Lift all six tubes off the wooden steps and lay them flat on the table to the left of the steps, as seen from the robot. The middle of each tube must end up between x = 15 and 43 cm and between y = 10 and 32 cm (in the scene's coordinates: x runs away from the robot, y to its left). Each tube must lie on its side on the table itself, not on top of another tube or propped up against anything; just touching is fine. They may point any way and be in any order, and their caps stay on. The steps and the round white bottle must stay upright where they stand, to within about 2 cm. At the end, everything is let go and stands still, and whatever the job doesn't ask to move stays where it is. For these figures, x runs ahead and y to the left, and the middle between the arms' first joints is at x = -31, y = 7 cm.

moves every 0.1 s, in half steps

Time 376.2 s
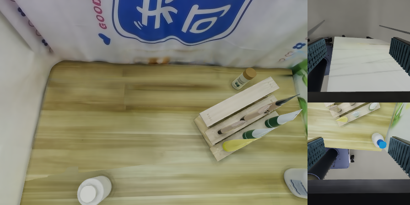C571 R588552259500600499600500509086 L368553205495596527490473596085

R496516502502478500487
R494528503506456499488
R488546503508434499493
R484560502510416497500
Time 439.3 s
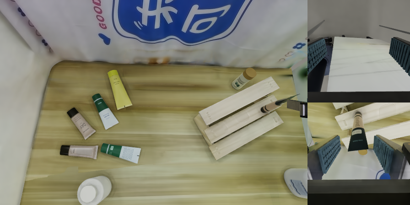C571 R598615291493589545401500484050 L368553205495596527490473596085

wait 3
R497524508506500501500
R494548517512498503500
R494562519514496504500
R496566522514496502500
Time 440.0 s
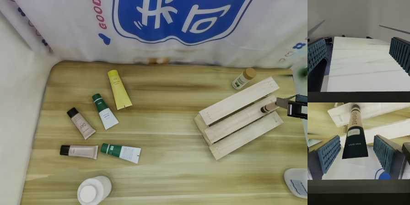C571 R597623295490584553402499483050 L368553205495596527490473596085

R496554516508498501500
R497542510
R500522504
R500506500
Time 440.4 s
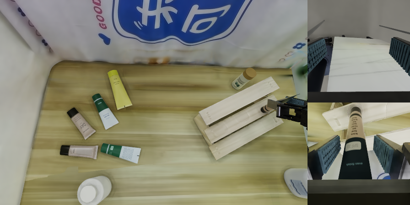C571 R596630297490583555402499482050 L368553205495596527490473596085

hold
hold
hold
hold
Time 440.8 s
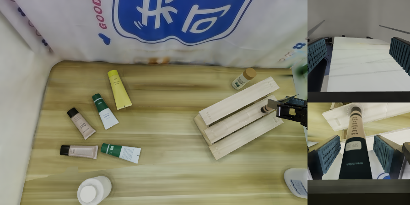C571 R596630297490583555402499482050 L368553205495596527490473596085

hold
hold
R500500498502500500476
R503500494502500500476
R502500496500500500484
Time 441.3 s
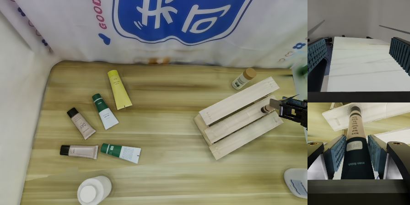C571 R596630297490583555402499482032 L368553205495596527490473596085

R500500498500500500495
R485478490497504508495
R474456483496506514495
R436462463490514533505
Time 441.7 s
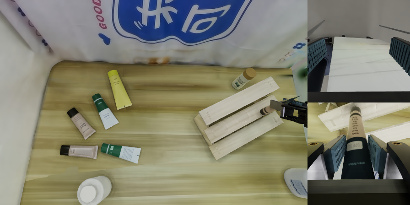C571 R592626293484583553401490486032 L368553205495596527490473596085

R403480445484522551500
R392498440480526556500
R388510439476528558500
R386520441472526555500
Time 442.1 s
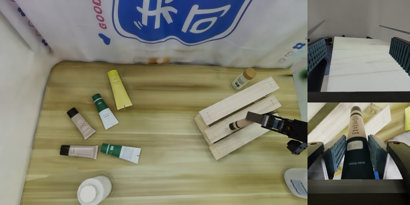C571 R568625281460579545414450510032 L368553205495596527490473596085

R385526445470524555500
R380532453468524555500
R380536457464524554500
R377540466458524552500
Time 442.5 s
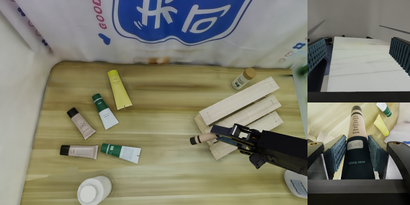C571 R543631272436568536444427540032 L368553205495596527490473596085

R376544474455524547500
R373544484451520541500
R374544490450518537500
R371542498449516529500
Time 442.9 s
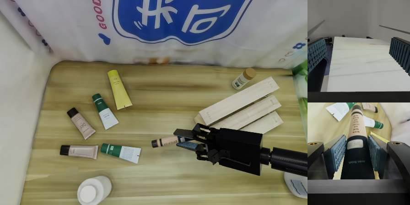C571 R517641270422558524475436573032 L368553205495596527490473596085

R371540502443516524500
R370540508444514516500
R374542512444514512500
R378544513447510508500
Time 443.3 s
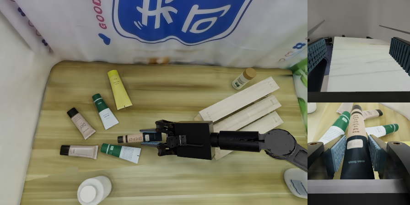C571 R492651273418556509491471595032 L368553205495596527490473596085

R388546514449510504500
R408548510462506502500
R431548506472504501500
R454538497482502500500
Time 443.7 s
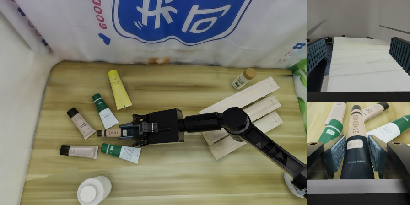C571 R475661277417556499497497600032 L368553205495596527490473596085

R480534498494502499500
R494520497
R498506498
hold
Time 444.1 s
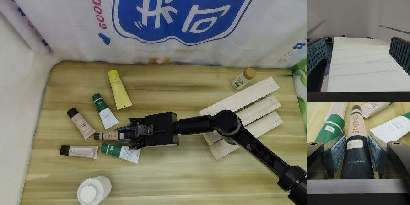C571 R473665275417556497497500600032 L368553205495596527490473596085

hold
hold
R500502500500500500514
R500500500500500500509
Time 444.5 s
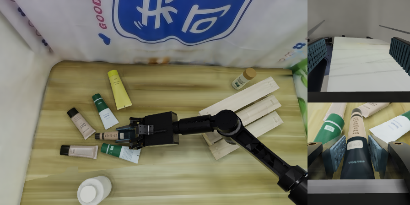C571 R473665275417556498497500600037 L368553205495596527490473596085

R504476500500500500506
R508454501
R518430502
R528414505
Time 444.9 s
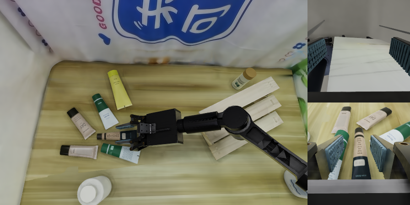C571 R475653274417555497497501600040 L368553205495596527490473596085

R528418503
R532430505
R526446505
R520460504
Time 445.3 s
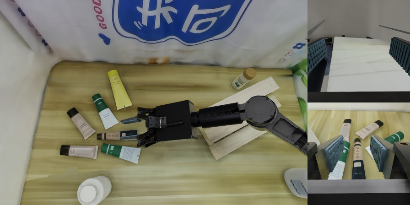C571 R480640276417556498497500600040 L368553205495596527490473596085

R510480503
R504496502
hold
hold
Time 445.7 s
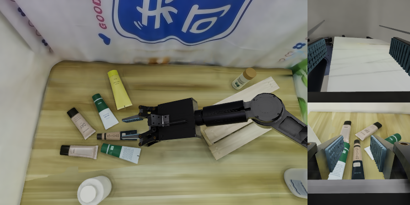C571 R481637276417556498497500600040 L368553205495596527490473596085

hold
hold
hold
hold
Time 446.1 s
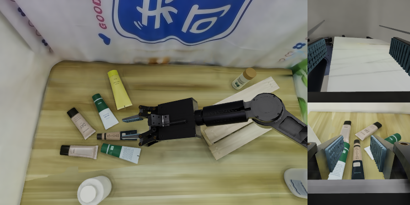C571 R481637276417556498497500600040 L368553205495596527490473596085

hold
hold
hold
hold
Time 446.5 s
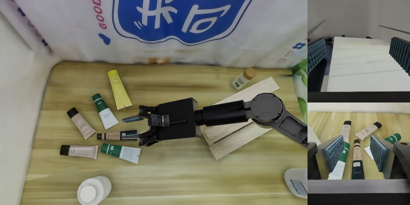C571 R481637276417556498497500600040 L368553205495596527490473596085

hold
hold
hold
hold
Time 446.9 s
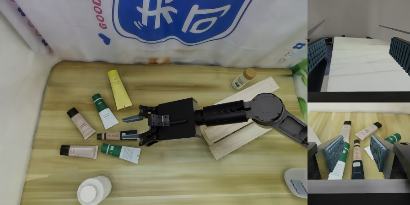C571 R481637276417556498497500600040 L368553205495596527490473596085

done
